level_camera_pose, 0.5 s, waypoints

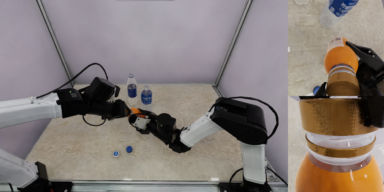R -36 517 463, -70 8 71, 46 -71 54, 58. L -87 451 421, 53 70 48, 84 -49 -21, 39. Camera 652, 0 65 76, 100 1 0
R491629366430508571546429554058 L478613355553570548584451479039

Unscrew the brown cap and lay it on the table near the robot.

R491629366430507571547429553047 L474608352552570548585450481028
